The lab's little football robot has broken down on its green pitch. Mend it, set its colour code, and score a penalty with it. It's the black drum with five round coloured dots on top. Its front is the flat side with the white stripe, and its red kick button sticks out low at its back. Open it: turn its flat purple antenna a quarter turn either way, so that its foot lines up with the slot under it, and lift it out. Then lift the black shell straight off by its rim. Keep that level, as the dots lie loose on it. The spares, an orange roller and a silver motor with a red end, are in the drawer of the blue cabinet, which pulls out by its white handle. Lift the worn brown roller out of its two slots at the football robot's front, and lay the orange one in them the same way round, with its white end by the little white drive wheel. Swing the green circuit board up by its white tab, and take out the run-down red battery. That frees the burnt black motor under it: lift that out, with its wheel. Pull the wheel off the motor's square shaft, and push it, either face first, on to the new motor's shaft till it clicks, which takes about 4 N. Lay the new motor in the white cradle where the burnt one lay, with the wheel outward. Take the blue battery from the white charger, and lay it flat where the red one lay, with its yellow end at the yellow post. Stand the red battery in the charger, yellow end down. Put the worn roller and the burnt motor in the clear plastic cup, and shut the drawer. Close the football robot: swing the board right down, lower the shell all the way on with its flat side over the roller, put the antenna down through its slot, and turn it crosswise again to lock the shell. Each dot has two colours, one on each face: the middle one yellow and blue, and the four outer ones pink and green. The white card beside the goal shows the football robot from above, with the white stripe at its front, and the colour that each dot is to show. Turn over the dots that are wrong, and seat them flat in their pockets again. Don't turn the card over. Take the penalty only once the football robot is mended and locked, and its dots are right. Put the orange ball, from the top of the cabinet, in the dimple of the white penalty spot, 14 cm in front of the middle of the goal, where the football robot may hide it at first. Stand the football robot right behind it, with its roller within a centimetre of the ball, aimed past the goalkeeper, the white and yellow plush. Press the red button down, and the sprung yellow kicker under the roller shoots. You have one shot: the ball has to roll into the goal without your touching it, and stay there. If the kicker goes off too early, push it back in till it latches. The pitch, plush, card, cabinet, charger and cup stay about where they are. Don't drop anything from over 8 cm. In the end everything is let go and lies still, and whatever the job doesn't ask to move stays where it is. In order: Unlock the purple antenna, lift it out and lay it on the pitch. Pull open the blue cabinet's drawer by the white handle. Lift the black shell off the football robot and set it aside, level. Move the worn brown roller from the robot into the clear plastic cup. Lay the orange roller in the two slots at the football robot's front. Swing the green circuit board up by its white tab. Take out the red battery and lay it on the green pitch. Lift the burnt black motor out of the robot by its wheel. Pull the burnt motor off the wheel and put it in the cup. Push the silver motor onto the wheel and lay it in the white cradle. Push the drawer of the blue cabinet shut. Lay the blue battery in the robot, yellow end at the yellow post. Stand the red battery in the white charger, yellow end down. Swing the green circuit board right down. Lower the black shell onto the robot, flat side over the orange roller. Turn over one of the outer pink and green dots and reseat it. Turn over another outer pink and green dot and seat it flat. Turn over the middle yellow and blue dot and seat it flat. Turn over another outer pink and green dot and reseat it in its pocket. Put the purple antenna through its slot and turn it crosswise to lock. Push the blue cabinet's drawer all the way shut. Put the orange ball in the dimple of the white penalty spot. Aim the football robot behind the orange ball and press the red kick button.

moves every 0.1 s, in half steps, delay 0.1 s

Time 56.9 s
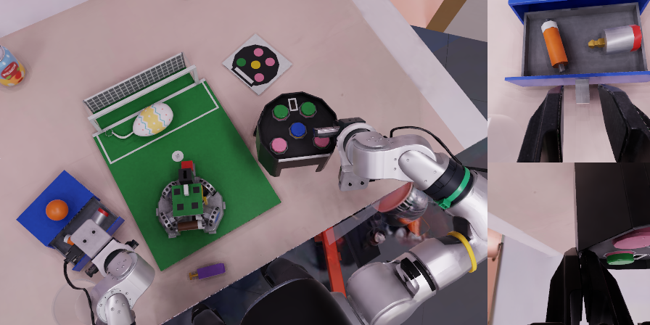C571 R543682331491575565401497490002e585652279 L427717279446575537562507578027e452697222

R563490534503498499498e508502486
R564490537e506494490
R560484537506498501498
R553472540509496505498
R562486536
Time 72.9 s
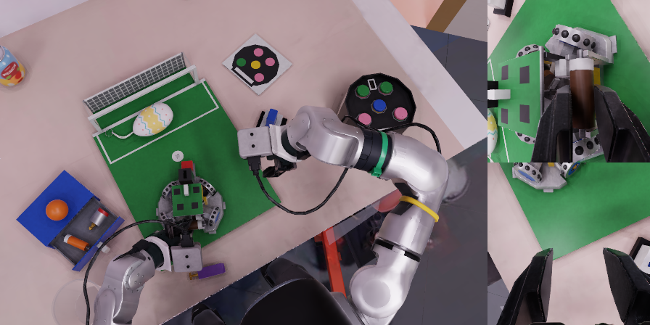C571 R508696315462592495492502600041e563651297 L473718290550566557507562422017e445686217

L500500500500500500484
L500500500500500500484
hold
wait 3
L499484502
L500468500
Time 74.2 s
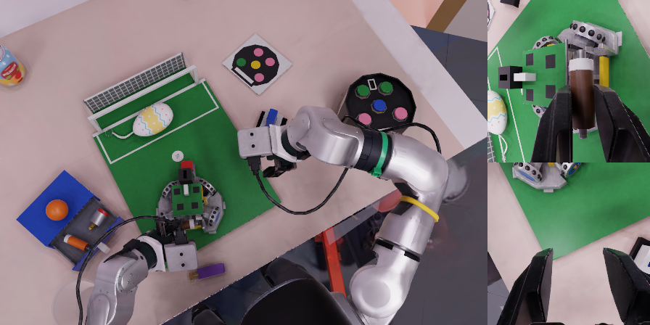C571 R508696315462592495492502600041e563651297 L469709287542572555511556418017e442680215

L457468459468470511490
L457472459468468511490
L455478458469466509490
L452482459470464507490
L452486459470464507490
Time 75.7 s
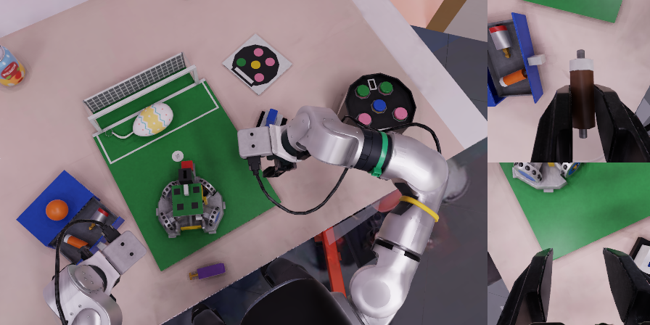C571 R508696315462592495492502600041e563651297 L440696265500598520573514433017e440659213

L457514459483454490490
L456508461485452491490
L466504475491466495490
L469504478493470496490
L470504479496472495490e503486495
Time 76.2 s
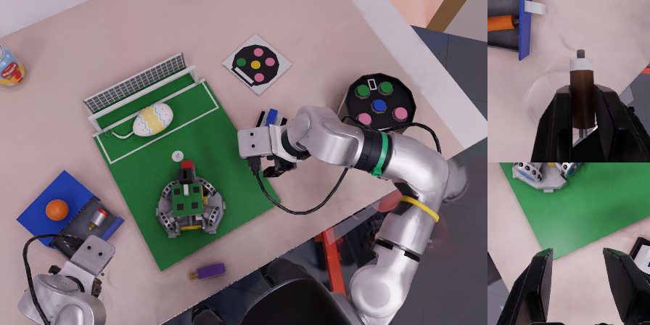C571 R508696315462592495492502600041e563651297 L432698258501599511590504456017e441656212

L468504476494470494490e503484495
L479506480496480495490
L484512483494484494490
L484506488496484495490
L482504487496482495490
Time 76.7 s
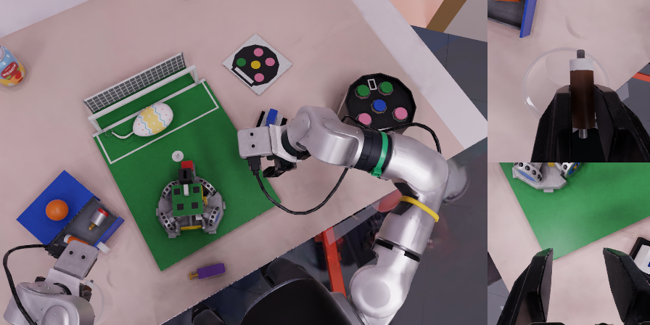C571 R508696315462592495492502600041e563651297 L428698255503600508595500470017e441654212

L482504487497484498490
L483502490497484498490
L483502490497484498490e503488502
L486502492497488498490e502488501
L494506491498494496490
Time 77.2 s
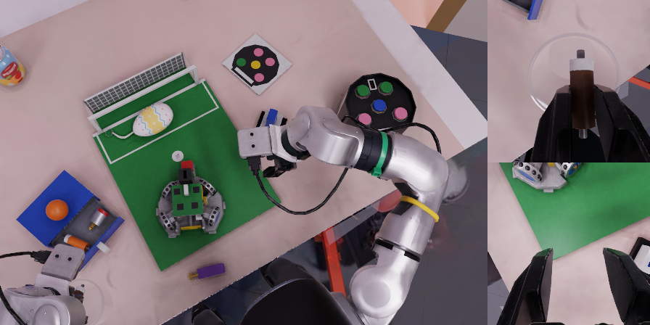C571 R508696315462592495492502600041e563651297 L425698253503600507598498480017e441653212

L495510490497496498490
L496502495
L495500497
L495500497
L497500498
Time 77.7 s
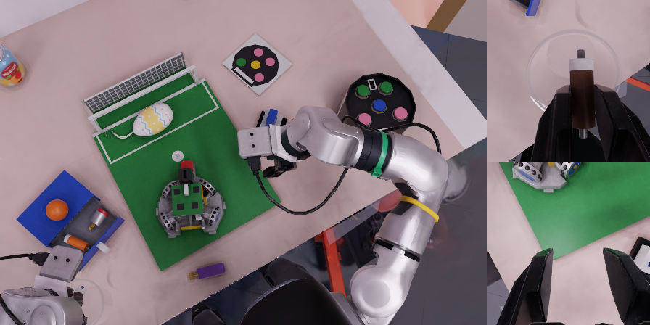C571 R508696315462592495492502600041e563651297 L425699252505600506598497482017e442652212

hold
hold
hold
hold
hold
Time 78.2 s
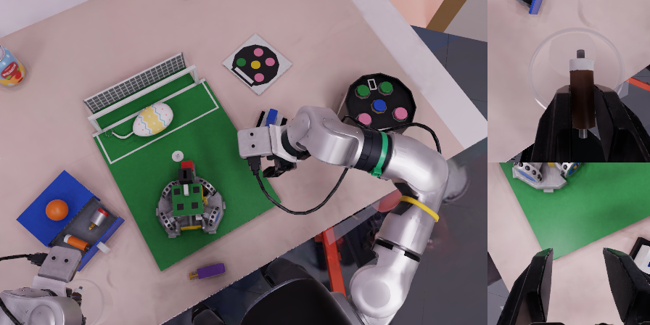C571 R508696315462592495492502600041e563651297 L424699252504600506598497483017e442653212

L497524498
L493550496
L496562500
L500552507
L504542512
L505524510
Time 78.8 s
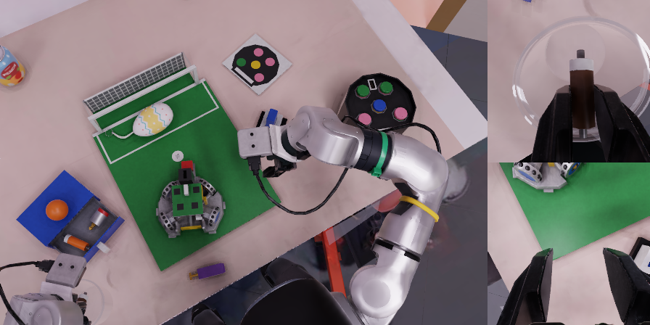C571 R508696315462592495492502600041e563651297 L423710250504600504599496483017e441656211

L504520509
L503520507
L503524507
L503518507
L503516507
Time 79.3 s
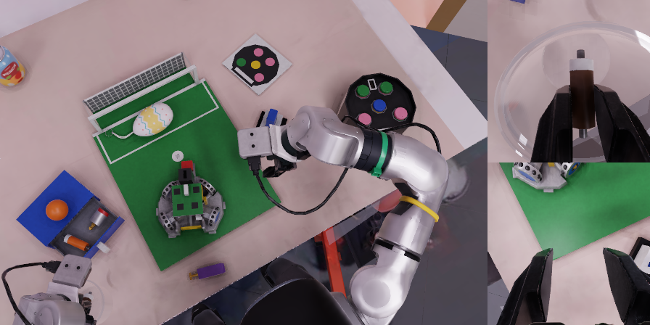C571 R508696315462592495492502600041e563651297 L424715251504600505599497483017e441658212

L504514505
L504516505
L503514507
L503508507501500498514
L503504507501500498510
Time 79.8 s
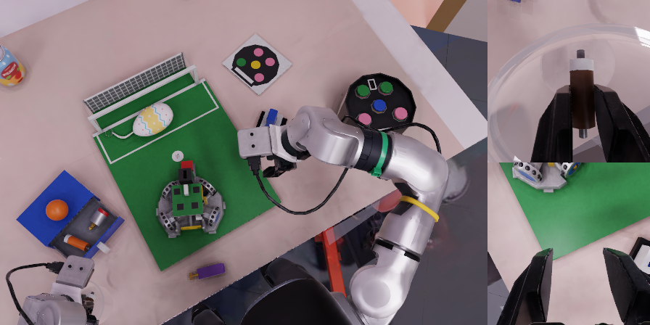C571 R508696315462592495492502600041e563651297 L424719251504600505599497483017e440660212

L504502505501500498507
L505500503
L505500503
L505500503
L503500502
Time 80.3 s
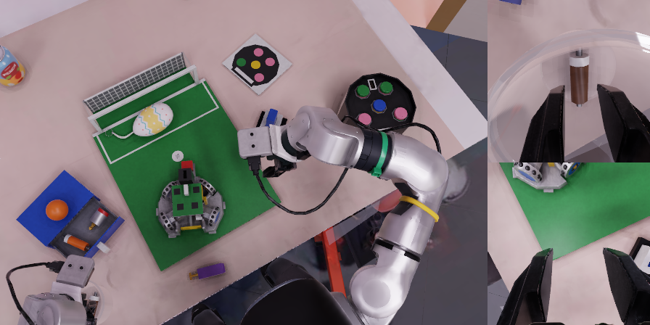C571 R508696315462592495492502600041e563651297 L424719251504600505599497483025e440660212

hold
hold
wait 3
L500460500
L500422500
L493398507504500505500
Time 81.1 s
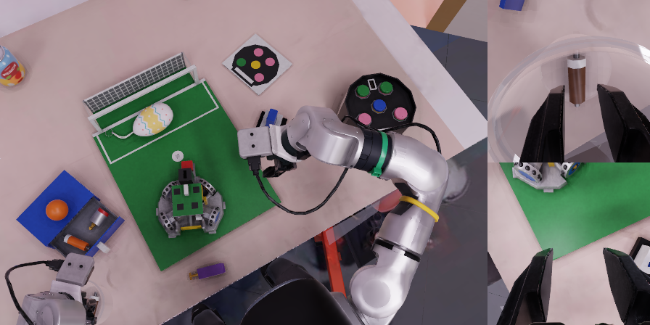C571 R508696315462592495492502600041e563651297 L424715252505600507598496483025e441659212

L485402512505498510500
L474418538515498518500
L462432559524496526500
L457440574530494528500
L453432584535494531500
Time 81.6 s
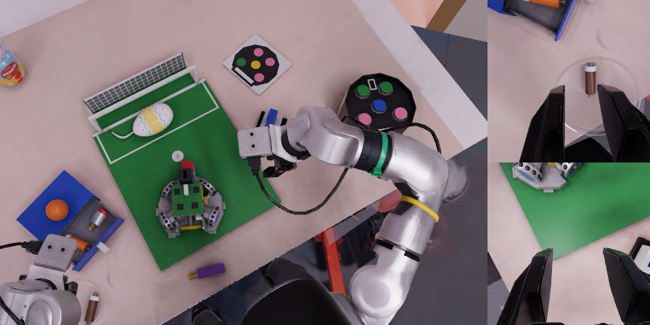C571 R508696315462592495492502600041e563651297 L420696261494598518598509482025e441653215

L453426584537492532500
L455422580538490530500
L457418577539488529500
L461416575540486527500
L462418569540482522500
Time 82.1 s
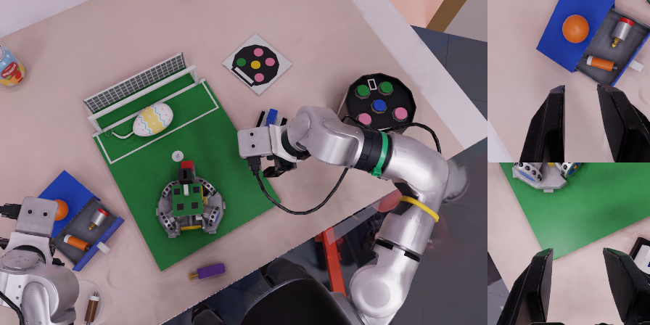C571 R508696315462592495492502600041e563651297 L412682279473586543594533492025e441653223

L463420564541480521500
L461428556541476518500
L462432550540474515500
L465442542539470512500
L463452534537468509500
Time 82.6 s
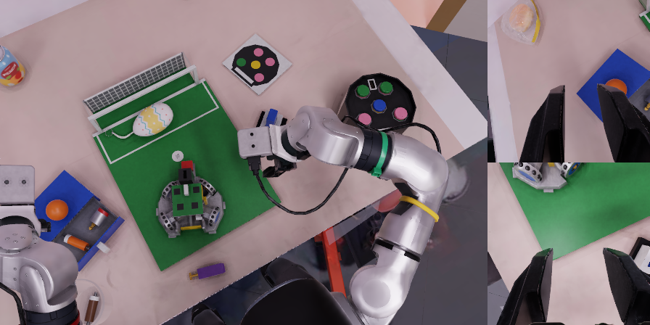C571 R508696315462592495492502600041e563651297 L406667293455566560588543518025e443654232

L465462523535466505500
L464468516532464501500
L467482508528460496500
L470494503526458492500
L474510493519458488500
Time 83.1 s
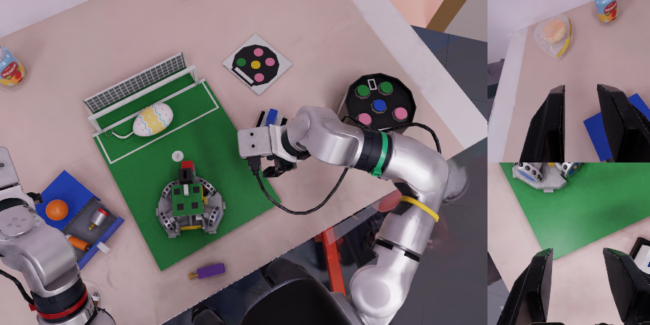C571 R508696315462592495492502600041e563651297 L399662299440552561580535549025e445658240

L477520488515458488500
L483536482509458485500
L491548480504458482500
L499558476498460480500
L507564474494462480500
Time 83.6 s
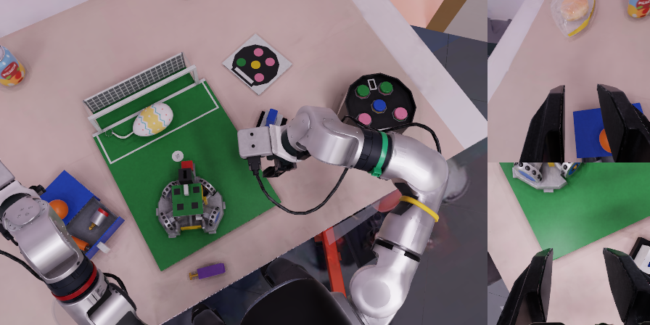C571 R508696315462592495492502600041e563651297 L396672297431557545564520574025e450663248

L505544480494474487500
L510544480493480489500
L513548480490480489500
L523556486488482488500
L522552483487482490500
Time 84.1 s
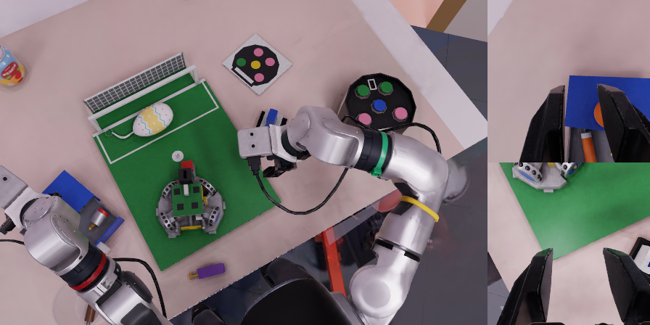C571 R508696315462592495492502600041e563651297 L399687292434570527551515585025e454668252

L523554481486484489500
L526556481485484491500
L516530489489490495500
L519530488489492495500
L523536486484490495500
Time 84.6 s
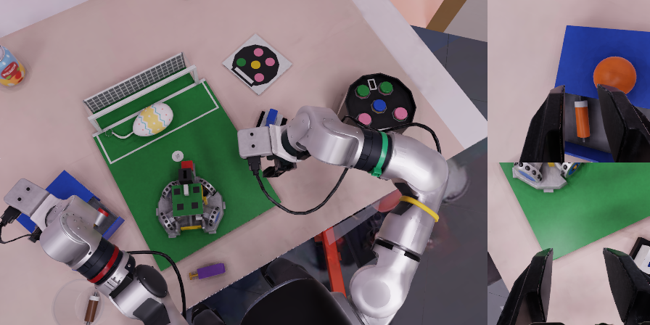C571 R508696315462592495492502600041e563651297 L405702288442581513543517588025e458674255

L530546486484490492500
L521528489486494496500
L515520491488496500500
L513516494488498500500
L514516497490498501500e504510500
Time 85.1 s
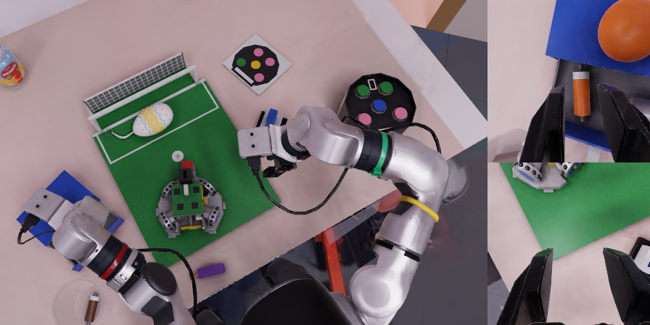C571 R508696315462592495492502600041e563651297 L411713284450587501540522589025e461677256

L509508496492498502500
L510504506494500501500
L506498506
L503498507495502504500
L500492507497502505500
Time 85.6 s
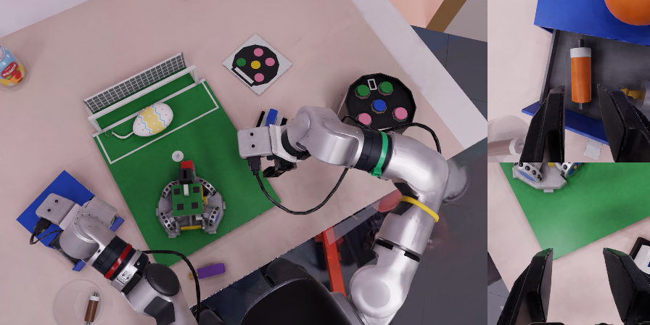C571 R508696315462592495492502600041e563651297 L415719282454589494538526589025e462679256

L501492506
L500490504499500506500
L497488505499502506500
L494486506498502508500
L491484506499504509500
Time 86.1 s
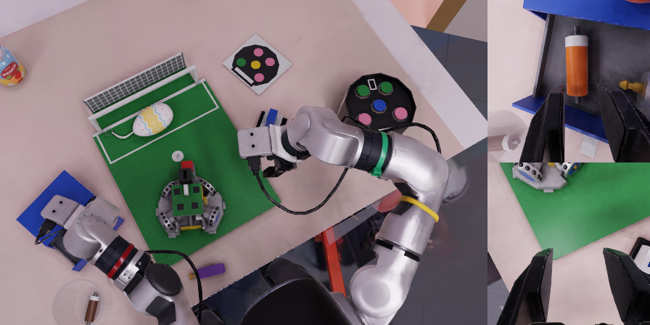C571 R508696315462592495492502600041e563651297 L417722282457590492538527588025e463680256

L489480507501502510500
L490478508501502510500
L490478508499502509500
L493482507500502507500
L494488506
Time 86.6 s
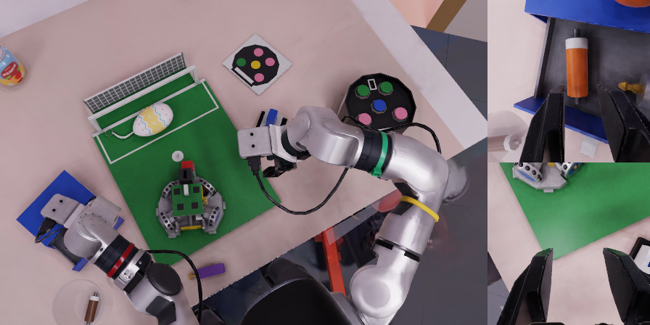C571 R508696315462592495492502600041e563651297 L416720282455589492538528588025e463679256

L497494501
L497496501
hold
hold
hold
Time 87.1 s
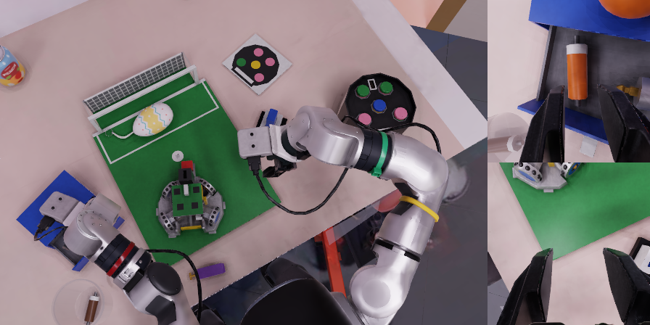C571 R508696315462592495492502600041e563651297 L416719283454588492538528588025e462679256

hold
L492512498
L489522495
L487526494
L491526495
L490524496
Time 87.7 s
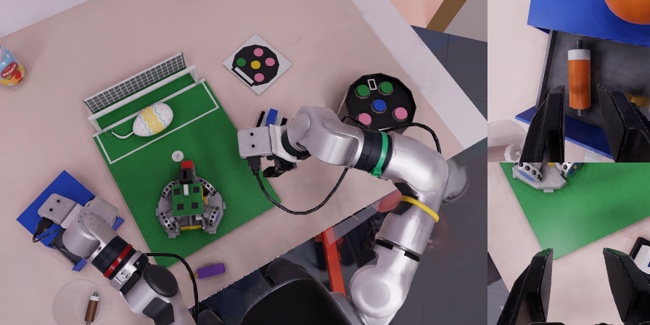C571 R508696315462592495492502600041e563651297 L414722282453588492538528588025e461679255

L491522495
L494518494
L494516494
L491518495
L491520495
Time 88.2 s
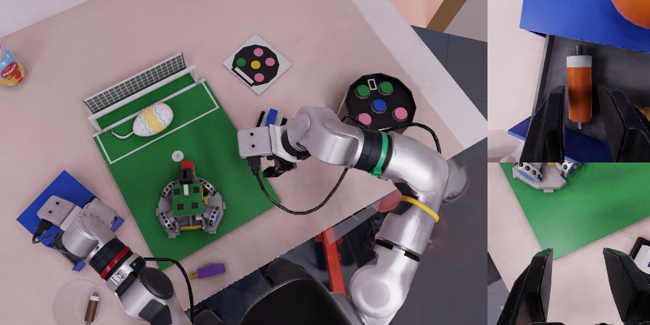C571 R508696315462592495492502600041e563651297 L412724282453588493538528588025e459679254

L497518493
L504518490
L506518490
L506518490
L507518488495498497475
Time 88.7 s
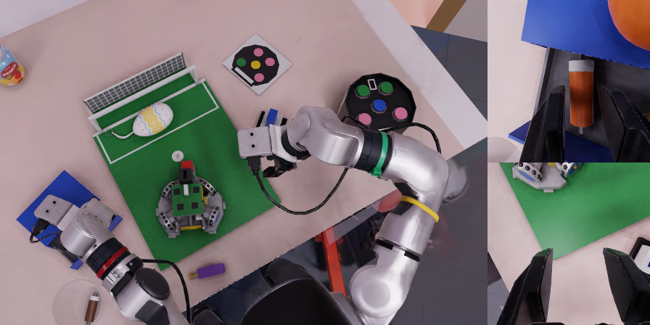C571 R508696315462592495492502600041e563651297 L410725283452587494538527589025e458677254

L507518488495498497475
L506516490495498497483
L506514490496500495484
L506514490496500495484
L506514490
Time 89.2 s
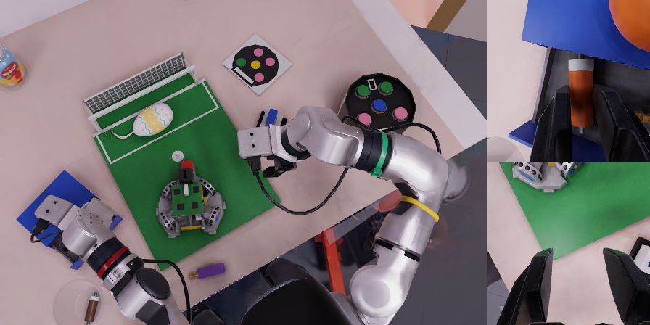C571 R508696315462592495492502600041e563651297 L410725283451587493537528589018e458677254

L505514491
L505514491
L505514491
L505514491
L505514491
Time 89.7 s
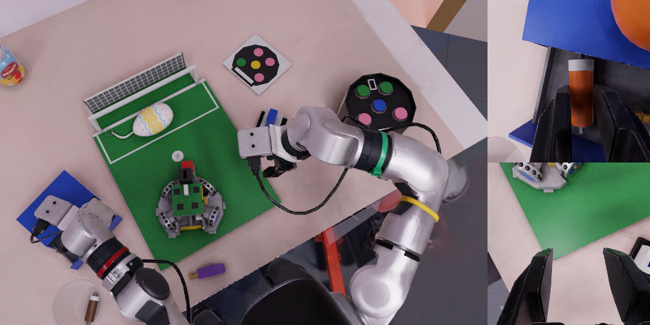C571 R508696315462592495492502600041e563651297 L410725283452587493537528589018e458677254

L505514491
L505514491
L505490491
L505466491
L497438493502500501490
L486416508509500508490
L460394515521500520490
L442384518530500528490
